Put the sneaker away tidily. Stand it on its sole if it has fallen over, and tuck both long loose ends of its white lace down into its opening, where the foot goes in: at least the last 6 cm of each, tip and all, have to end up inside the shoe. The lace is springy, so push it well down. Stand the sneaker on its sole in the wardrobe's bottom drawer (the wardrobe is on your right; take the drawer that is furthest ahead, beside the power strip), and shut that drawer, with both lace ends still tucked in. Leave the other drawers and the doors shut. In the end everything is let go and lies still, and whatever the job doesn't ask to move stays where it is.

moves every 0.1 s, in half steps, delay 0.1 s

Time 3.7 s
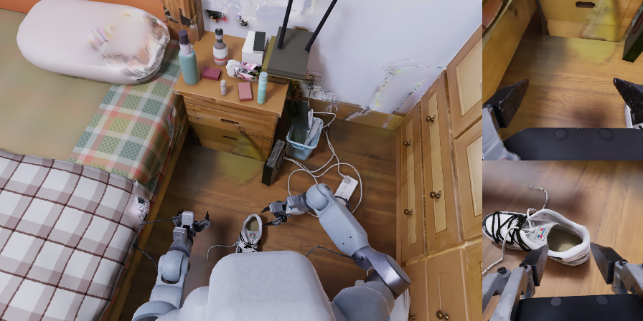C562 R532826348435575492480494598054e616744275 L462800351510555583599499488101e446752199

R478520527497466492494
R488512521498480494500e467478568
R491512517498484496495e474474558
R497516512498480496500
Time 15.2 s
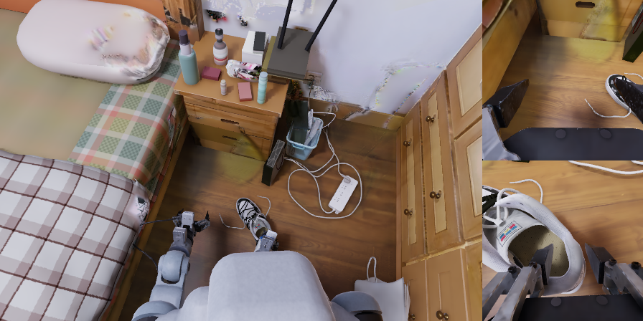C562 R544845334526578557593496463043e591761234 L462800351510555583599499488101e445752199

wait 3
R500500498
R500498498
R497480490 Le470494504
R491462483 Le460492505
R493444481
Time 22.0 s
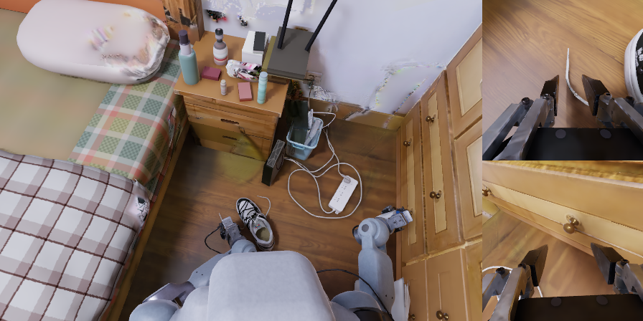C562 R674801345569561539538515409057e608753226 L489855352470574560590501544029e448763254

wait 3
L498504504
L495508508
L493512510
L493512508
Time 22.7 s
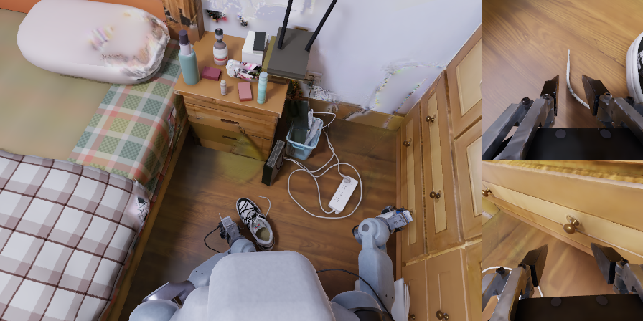C562 R674801346569561539538516409057e608753226 L488855353470574560590501544029e447762255

L495512508500502498500e491494517
L497512510e488494521
L493510514
L495510510
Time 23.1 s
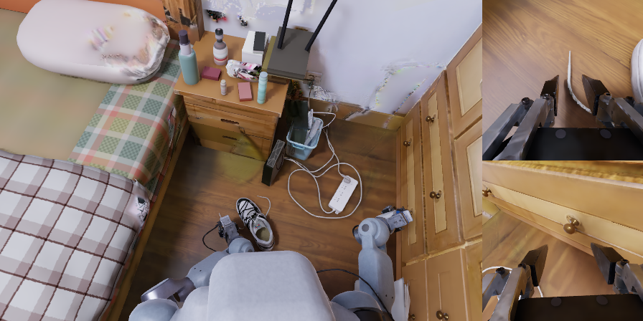C562 R674801346569561539538516409057e608753226 L487858355471574560590500544029e446762258

L495512508
L497512508500502500500
L497510508
L500512504e495496514
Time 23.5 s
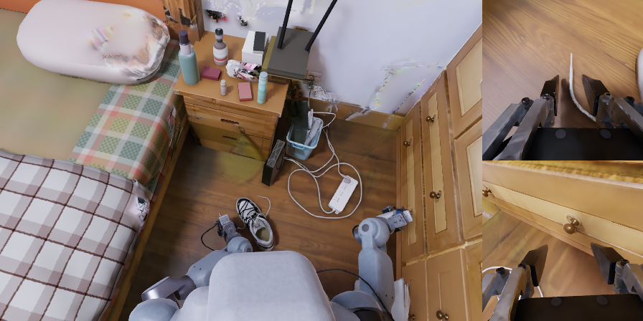C562 R674801346569561539538516409057e608753226 L485860356471574561590501543029e446761259

L502514500e497496516
L502508502
L500510500
L502514500
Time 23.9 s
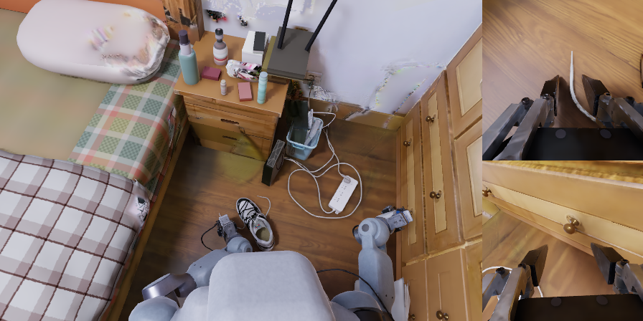C562 R674801346569561539538516409057e608753226 L485862357471574561590501543029e446761262

L504510500
L500500500500500500500
L500500500
hold
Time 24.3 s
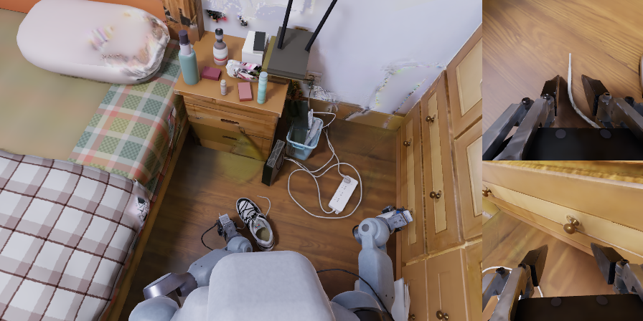C562 R674801346569561539538516409057e608753226 L485862358471573561590500543029e447761262

hold
L502504500
L502506500
L502506498500500500471
L500506496500500500471
L498506496500500500482
L500504496
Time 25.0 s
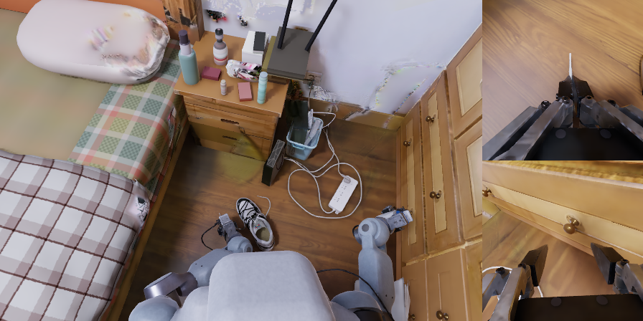C562 R674801346569561539538516409057e608753226 L485862358471573562590500543003e448761262

L500502496
L500502496
L499472492494500496498
L499442488489500491498
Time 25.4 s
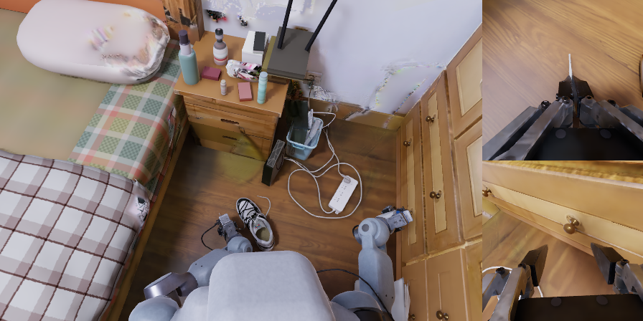C562 R674801346569561539538516409057e608753226 L485862357471574561590500543003e446761262

L504406496487498487498
L512390497487498483498
L535402486485500479498
L554420474483500479498
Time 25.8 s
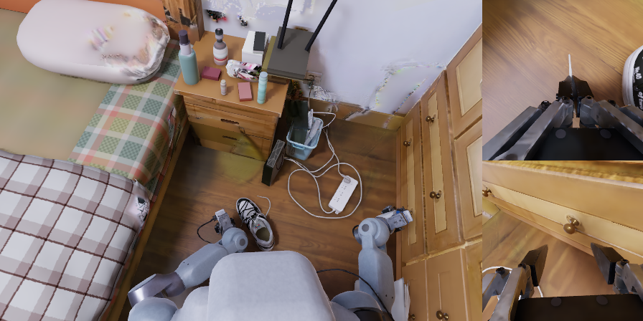C562 R674801346569561539538516409057e608753226 L485846354477583551590498544003e437759260

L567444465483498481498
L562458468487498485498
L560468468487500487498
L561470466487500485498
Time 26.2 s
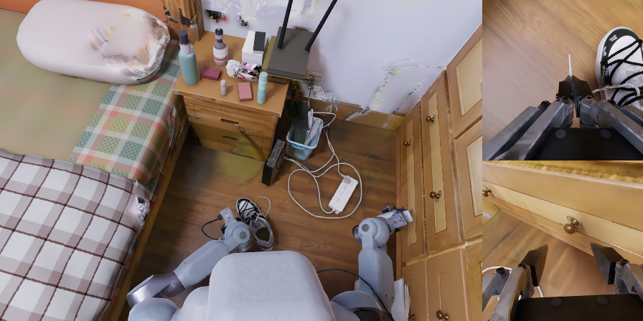C562 R674801346569561539538516409057e608753226 L496837346487591540589493546001e437759260

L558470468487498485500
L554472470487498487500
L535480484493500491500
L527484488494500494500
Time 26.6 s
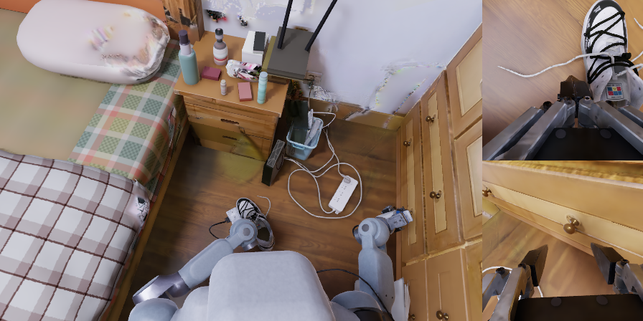C562 R674801346569561539538516409057e608753226 L507832340495595531587489547000e441760259

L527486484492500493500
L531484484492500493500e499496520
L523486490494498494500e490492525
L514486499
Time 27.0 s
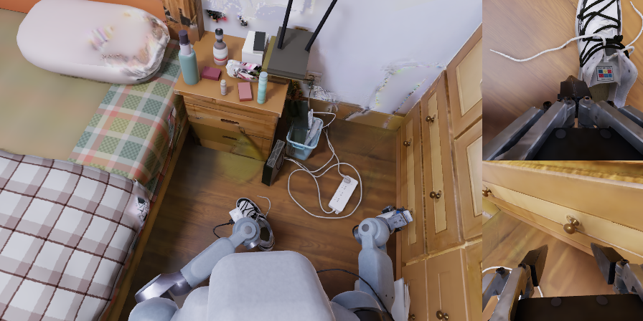C562 R674801346569561539538516409057e608753226 L513830335500597525587488549000e443760261

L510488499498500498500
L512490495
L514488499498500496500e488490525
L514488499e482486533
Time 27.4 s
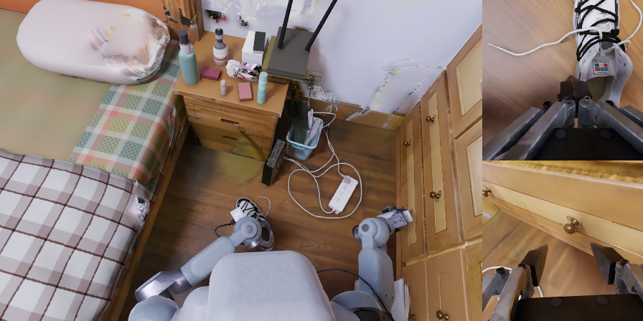C562 R674801346569561539538516409057e608753226 L515829333501597523586487549000e442760263

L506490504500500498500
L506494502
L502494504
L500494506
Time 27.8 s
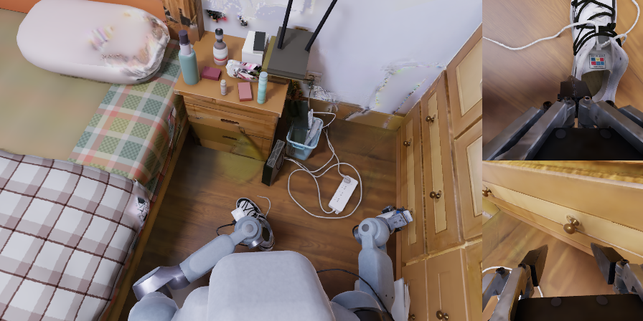C562 R674801346569561539538516409057e608753226 L517828333503598522586487549000e440758266

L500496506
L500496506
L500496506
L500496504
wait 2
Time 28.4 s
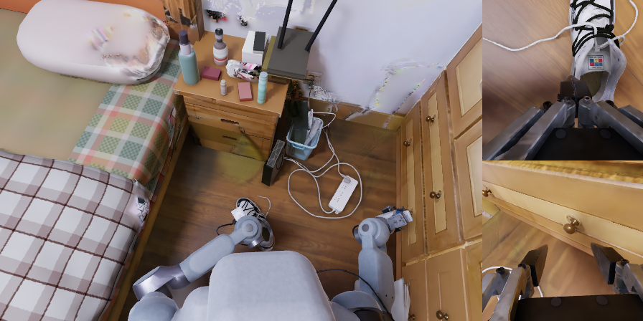C562 R674801346569561539538516409057e608753227 L517827333503598522586486549000e440758266

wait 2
R510506505 L490496501508506507514
R518512507 L482492503513510513508
R527518512500500500493 L478490498519516517509
R533522514502500500493 L474486502525520520500e467486510
R537524515500500500489 L472488498525520520508e463484507
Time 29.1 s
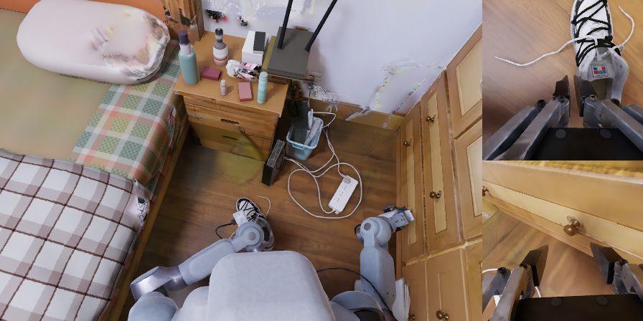C562 R678804348568561540538516409053e609753229 L512825335495594533591490541009e437757266

R539526513500502500493 L472486500525522520507
R539526517500502500495 L473488508523520520508
R537530517 L471490518521518518505
R531524514 L469496540515516511500
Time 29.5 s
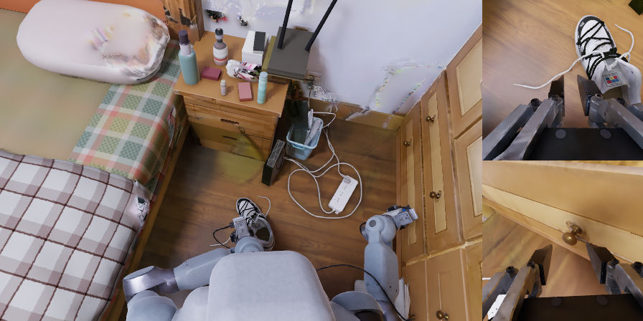C562 R685809351568561540538517409045e611753233 L506822337488585550596498527018e431754267

R525520510 L468504554510512507500e478490498
R519514509 L470502558506506504500e488496497
R512508505500500498476 L472508554504504502500
R508502505500500498476 L470510560504506500500
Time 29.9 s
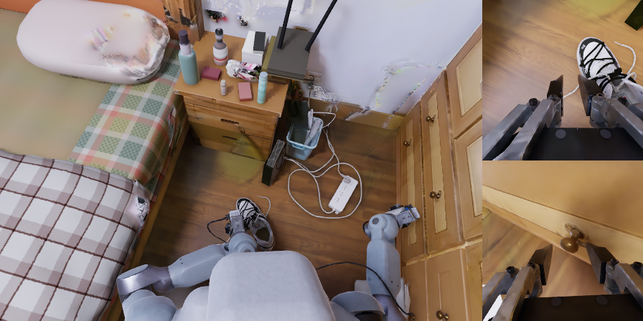C562 R689813353568561539537517409041e612752237 L501822347489581557598500519019e427752268

R504502502500498498483 L465508568504506502500
R504500502500498498495 L475504546
R504498502500498500476 L479504547502502502500e498498504
R504498502500500500476 L476508556502506500500e496496506
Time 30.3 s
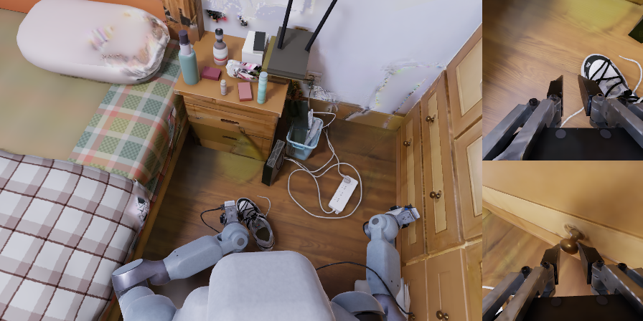C562 R690813353569561539537517409024e612752237 L496823358490580560599500516019e424750272

R504498502500500500476 L467508568504504500500
R504498502 L473506544
R504498502 L475506546502504502500
R504498502 L476508558502506500500
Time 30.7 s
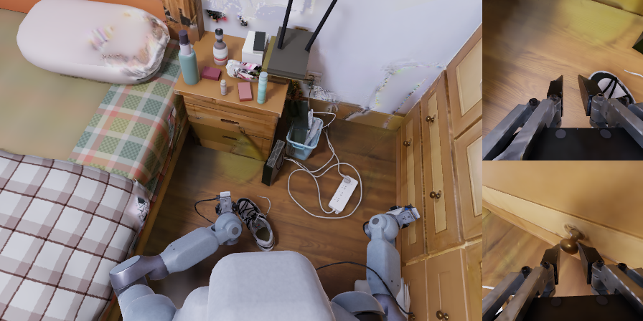C562 R690813353569561539537516409024e612752237 L491824369492579561599500512019e423748274

R504498502 L463506572504504502500
R504498502 L473506546
R502498504 L475506544502504502500
R500498504 L474508556502506500500
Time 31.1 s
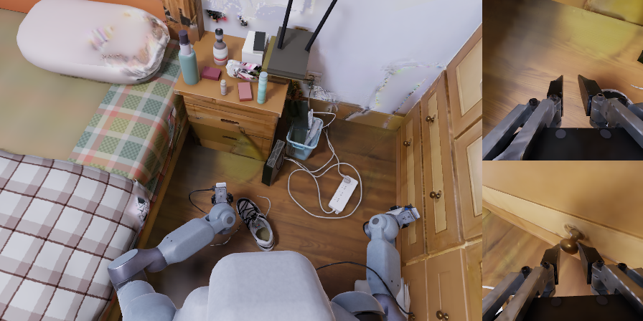C562 R690813353569561539537516409024e612752237 L487825380495577563600500509019e423746278

R500498504 L463506572504504502500e505492518
R500498504 L471506548e507498511
R496498504 L479508543502502500500
R494498506 L480508555502506500500
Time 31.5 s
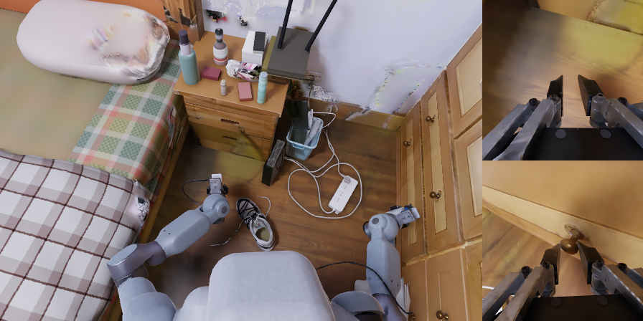C562 R690813353569561539537516409024e612752237 L482825391496576565600500506019e423744281

R490498505 L467508568504506502500
R490498505 L477506546
R481498509 L477508542502502502500
R473496510 L480508555502506500500
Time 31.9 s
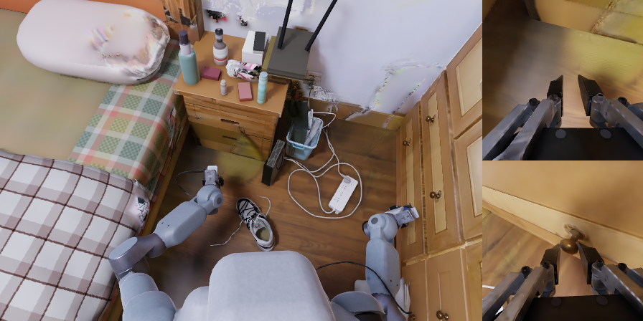C562 R689813353569561539537516409024e612753238 L477826402498574567600500503019e424742286

R477496508 L479506541
R467496512 L485504513
R457498513 L502506496
R436498520 L506504496
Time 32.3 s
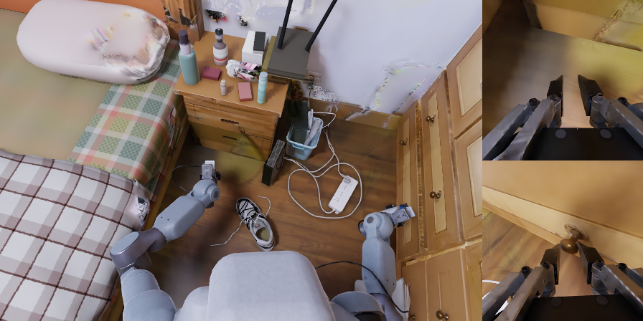C562 R684813354569561539537516409024e610754238 L474826409499574568600500501019e425740289

R424496523 L506504496
R443496518 L506504496
R443496518 L502504498
R438498520
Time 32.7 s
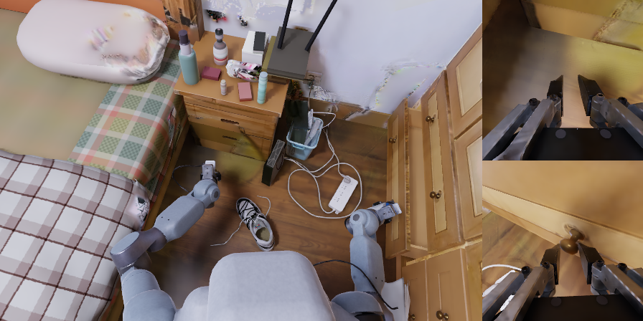C562 R672813357569561539537516409024e605756239 L475827409499574568600500501019e425740289

R426498521
R420498524
R422498525
R424498523
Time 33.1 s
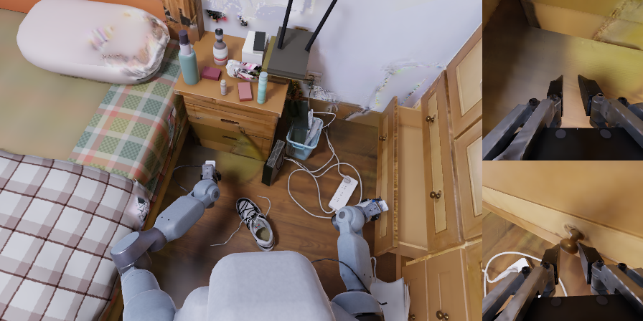C562 R659814361569561539537516408024e600759241 L475827408499574567600500501019e425740289

R422498523
R420498524
R422498523
R424498523
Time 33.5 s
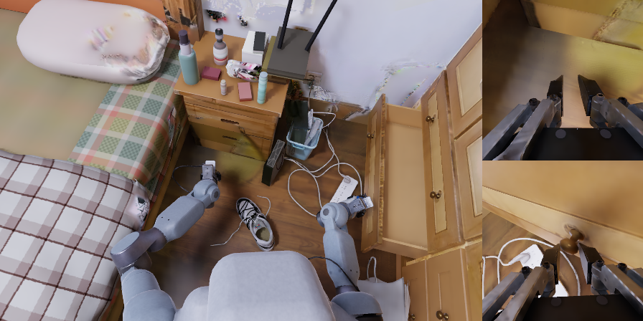C562 R645814364569561538537516408024e594761245 L475827408499574567600500501019e425740289

R430498521e491502519
R441498518e501500518
R453498515
R473498510
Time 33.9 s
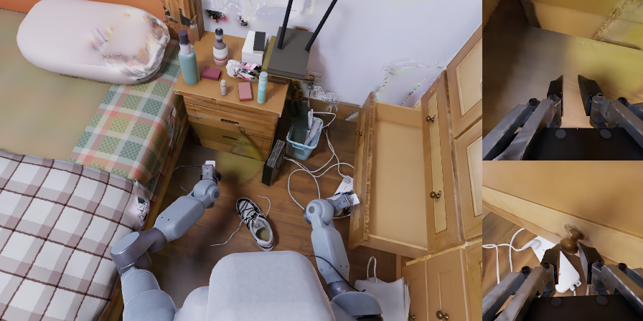C562 R633814367569561539537516409024e591762248 L475827408499574567600500501019e425740289

R477498508
R477498508
R473498510e507498511
R473498510e511496511
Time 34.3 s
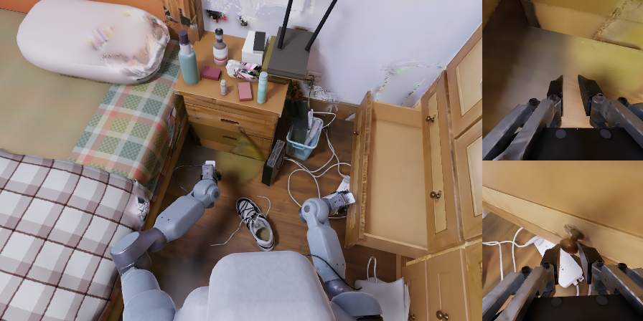C562 R630814368569561539537516408024e589762249 L475827408499574567600500501019e425740289

R477498508
R481498507
R481498507
R481498509
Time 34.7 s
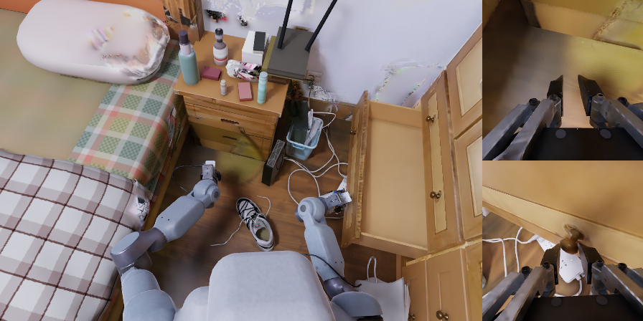C562 R626814369569561539537516408024e590762251 L475827408499574567600500501019e425740289

R485498507
R492498505
R494498504
R494498504
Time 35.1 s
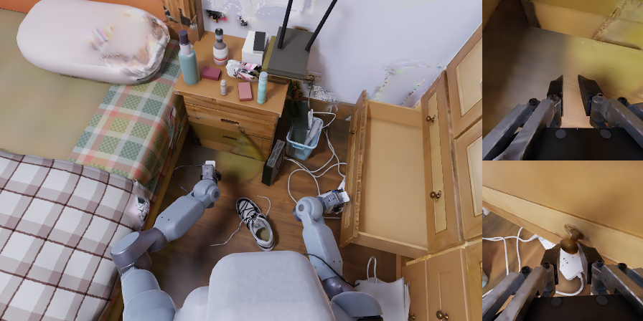C562 R625814369569561539537516409024e589762251 L475827408499574567600500501019e425740289

R496498504
R496498504
R496498504
R498498504
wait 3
R500498502500498500522
R500498502500498500522
R500498502500500500520
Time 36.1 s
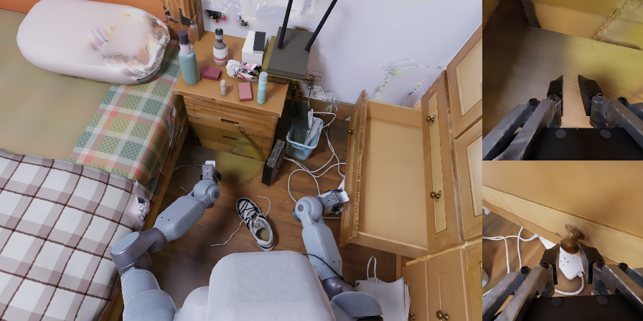C562 R624813370568561540538517409033e589762251 L475827408499574567600500501019e425740289

R506502494498502500506
R506502494
R504504494
R504502494
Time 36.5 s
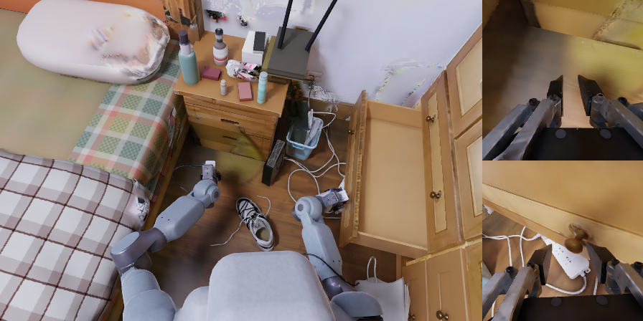C562 R623813371568561540538517409045e589762252 L475827408499574567600500501019e425740289

R504502496
R498498498
R490494497
R467480492
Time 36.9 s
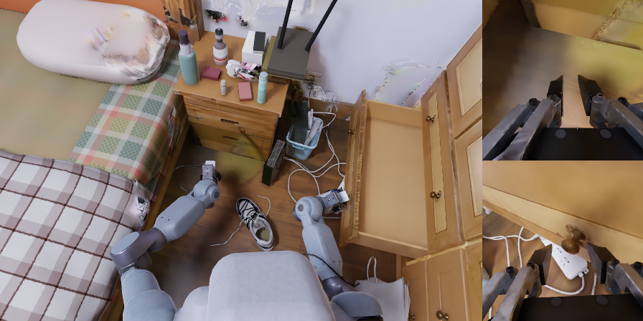C562 R624813370569561539538516409045e589762251 L475827408499574567600500501019e425740289

R443470486
R427470485500488498500
R427476483498478498500
R435494479496470498495
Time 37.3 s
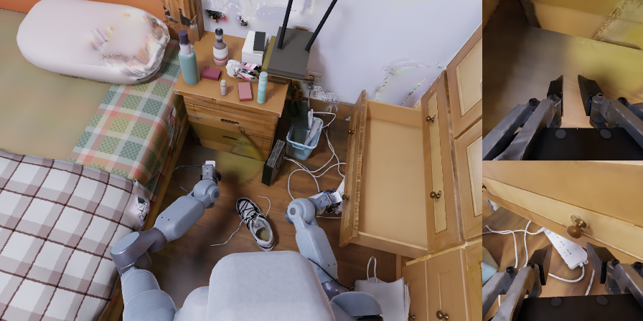C562 R613808367567561542542515411045e588763248 L475827408499574567600500501019e425740289

R447502482496466496495
R451508481494462496494
R449510482492462497500
R451508484494462496495
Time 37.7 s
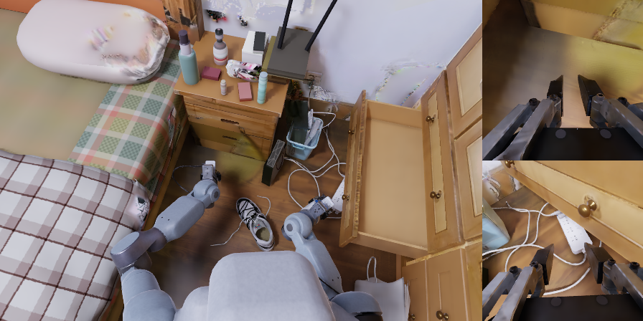C562 R603809363557561555563510423040e594760238 L475827408499574567600500501019e425740289

R449508484494462496500
R449510480492462495495
R449508482494462498500
R449508482494462498495
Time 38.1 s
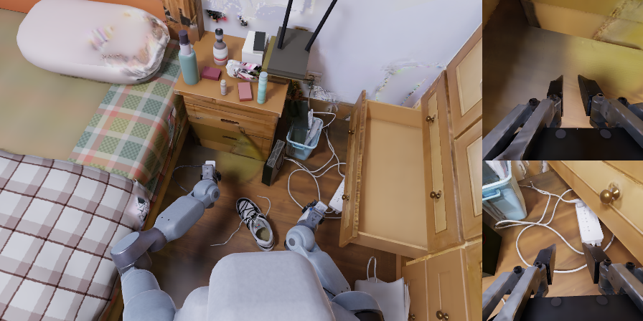C562 R593811360542563565582505443035e604756231 L475827408499574567600500501019e425740289

R449510480494462496500
R447510482494462496495
R447510482494462496500
R441506484496462498500
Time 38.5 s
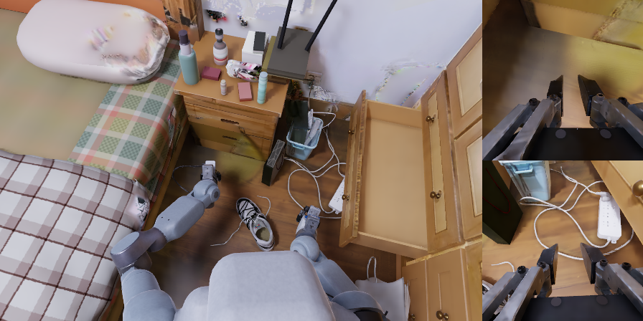C562 R583813357525565572594500467029e614750228 L475827408499574567600500501019e425740289

R435506481496462498500
R429504479496462498500e528478500
R429504481496462498500e526480504
R427504481496462500500
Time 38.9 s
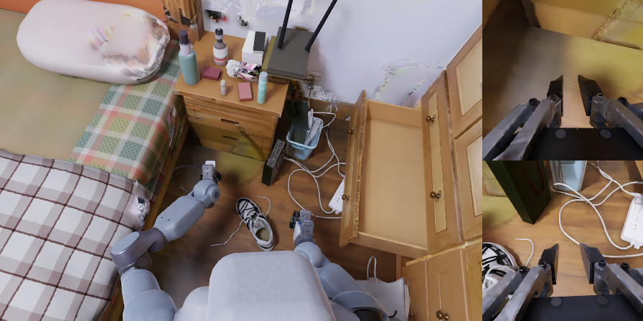C562 R570815353506567574600498493028e622744229 L475827408499574567600500501019e425740289

R429504483496462500500
R429502485496462498500
R431502483498460498500
R429502483498460500500
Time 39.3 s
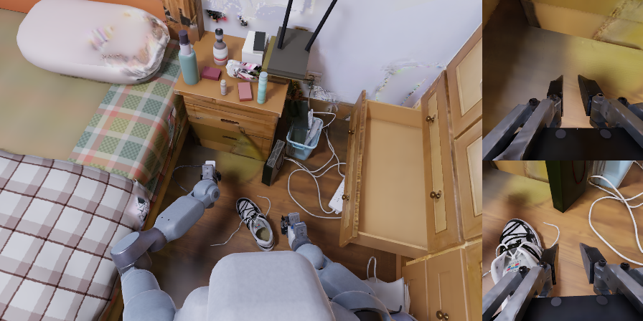C562 R556816349487569571598497521028e627741233 L475827408499574567600500501019e425740289

R431504483496462498500
R431504485496462498500
R431504485498462498500
R435506483498462498500
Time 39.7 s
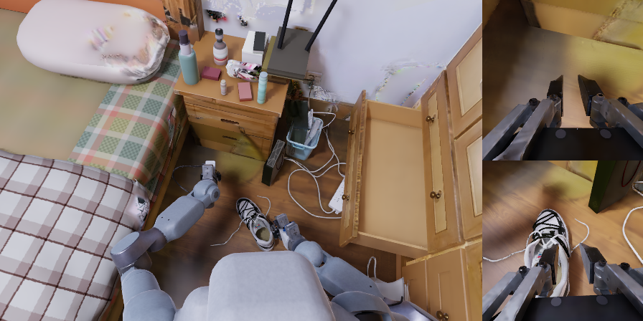C562 R541817345468571563588498547028e631738241 L475827408499574567600500501019e425740289

R433506481496462498500e510490561
R435506485496464498500e507490565
R433504485498462498500
R433506483498462498500
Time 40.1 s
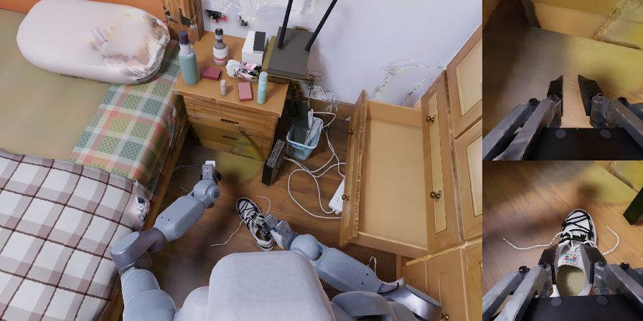C562 R527818341453573550572498569028e632737252 L475827408499574567600500501019e425740289

R433508483496462498500
R435520483496462500500
R441534486498464500500
R465530491500478498500
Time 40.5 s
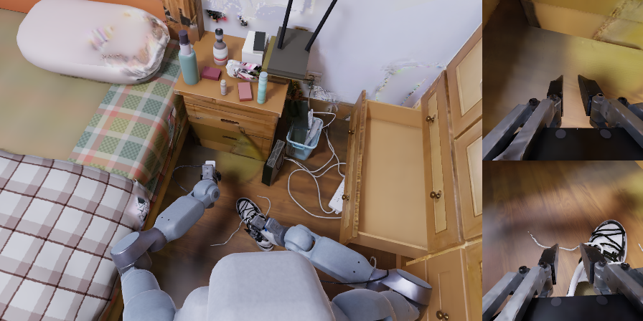C562 R513821337442574534550500587028e629738263 L475827408499574567600500501019e425740289

R470536492500482498500e483502543
R465550485500476500500e477504548
R465556485500474500500
R469558486500476498500
